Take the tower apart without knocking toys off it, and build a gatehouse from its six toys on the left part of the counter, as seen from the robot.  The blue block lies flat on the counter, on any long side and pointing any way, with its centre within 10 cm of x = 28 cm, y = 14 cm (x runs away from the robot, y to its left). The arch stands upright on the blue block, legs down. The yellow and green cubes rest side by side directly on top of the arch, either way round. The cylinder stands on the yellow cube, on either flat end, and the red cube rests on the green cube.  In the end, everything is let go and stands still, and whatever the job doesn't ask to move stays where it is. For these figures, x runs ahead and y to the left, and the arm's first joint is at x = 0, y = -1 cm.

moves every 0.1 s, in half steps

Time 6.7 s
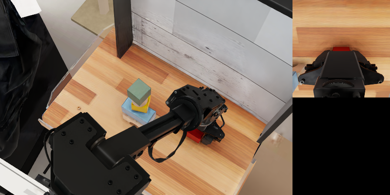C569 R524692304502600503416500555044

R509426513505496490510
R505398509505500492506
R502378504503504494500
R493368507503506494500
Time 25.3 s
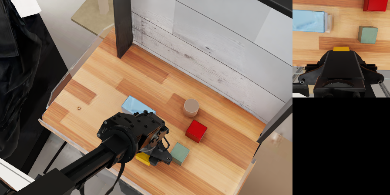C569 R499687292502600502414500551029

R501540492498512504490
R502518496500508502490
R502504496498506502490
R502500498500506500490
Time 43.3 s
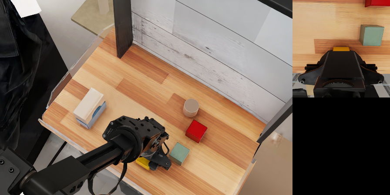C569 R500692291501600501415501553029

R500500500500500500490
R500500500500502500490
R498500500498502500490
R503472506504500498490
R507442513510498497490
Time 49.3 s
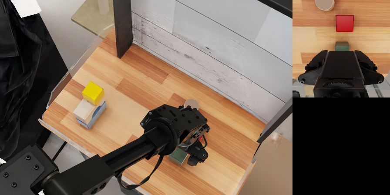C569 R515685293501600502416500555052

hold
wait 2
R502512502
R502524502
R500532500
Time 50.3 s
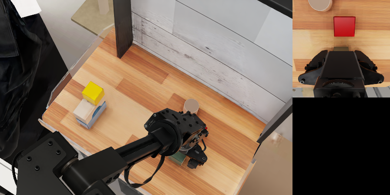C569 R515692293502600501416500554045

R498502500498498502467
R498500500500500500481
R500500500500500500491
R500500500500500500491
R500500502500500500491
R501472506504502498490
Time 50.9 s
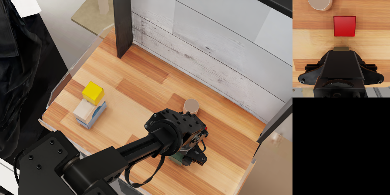C569 R515692293501600501416500554028

R505444512510502495490
R482440518509502495490
R460442519502500496490
R435436526
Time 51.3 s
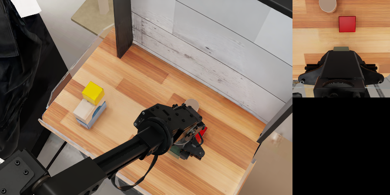C569 R512682295503600504417501556028

R412428536
R406422542504492498490
R404422546506492499490
R400426545504492498490
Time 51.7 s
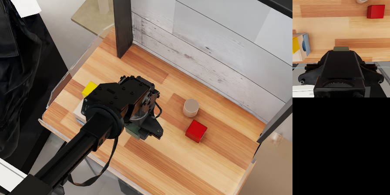C569 R493670301501600502418500557028

R396432545504492498490
R400460543500492500490
R404488540494490501490
R423520527496492502490
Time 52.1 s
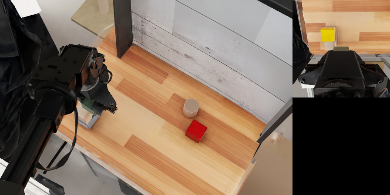C569 R476663309501600502417500555028

R438540519500494502490
R465558509
R482568500
R492554495
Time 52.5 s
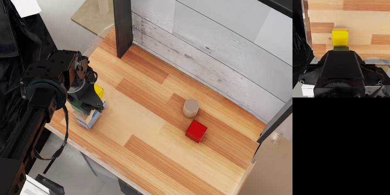C569 R471673311502600503416500553028

R494536495
R494518499
R492506499
R492502501
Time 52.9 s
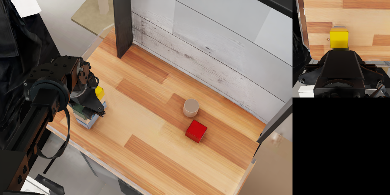C569 R471676311502600502416500553028

R494502501
R494502501
R492502501
R494500499
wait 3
R498506502
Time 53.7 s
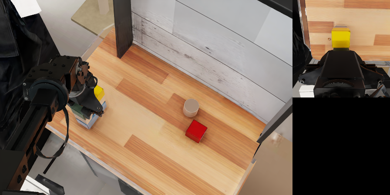C569 R470676311501600503415500553028

R498512502
R498510500498500500516
R498504498498500500516
R500500500500502500510
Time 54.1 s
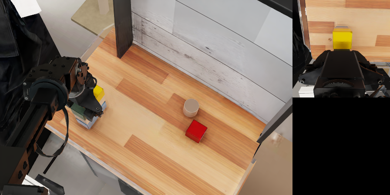C569 R470678311501600502415500553042

hold
hold
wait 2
R504468502504502500510
R507438507510504501510
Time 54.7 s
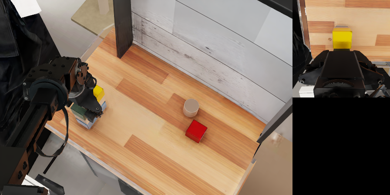C569 R470677311501600502415500553049

R524420506508500499505
R537408507506496497500
R573444511500500496500
R599482511494504499500
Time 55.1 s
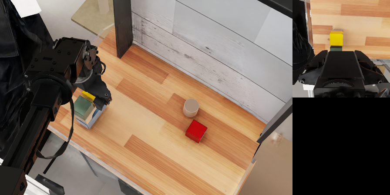C569 R477663313501600505414498552052

R620510507494506499500
R630526510498506500500
R628538507498508500500
R626548505498508500500
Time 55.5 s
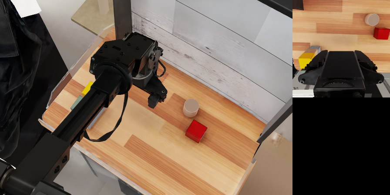C569 R499669315500600502415499552052

R616556504498506500500
R608562502498506500500
R584558502
R564554500500506502500
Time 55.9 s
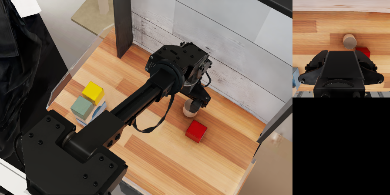C569 R517680316500600501416499554052

R538540499
R520530496
R512514497
R508502499
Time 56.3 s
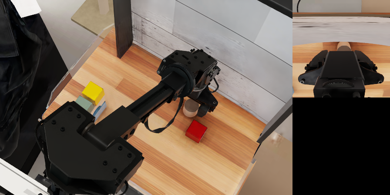C569 R520685317500600501417500555052

R508500499
R508500497
R508498497
R508498499
R506500499
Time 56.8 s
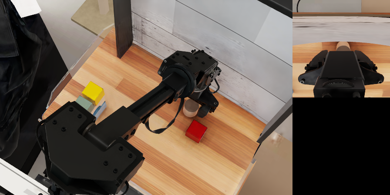C569 R520685316500600501417499555052

R506498499
R504498498
hold
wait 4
R496516496
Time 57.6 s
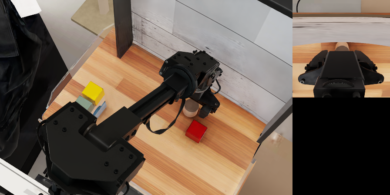C569 R521685316501600502417500555052

R497532492498502502500
R495536491
R497536494
R495528493
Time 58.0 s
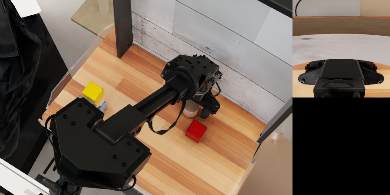C569 R522690317501600502417500555052

R495520491
R495512493498500502467
R496506496498500500467
R495506493498500502481
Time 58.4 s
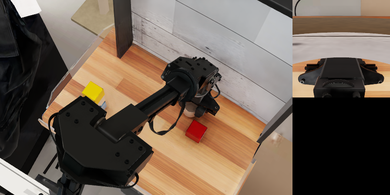C569 R522691317501600502417500555029

R495506493498500502491
R494504495498500502491
R494504495498500502491
R496464504502498498490
R497422516509498495490
R469404509505498494490
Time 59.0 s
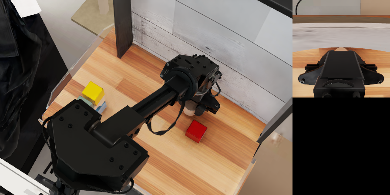C569 R521686317502600503417500556029

R444390503
R411402506
R387416508
R371432508502494498490
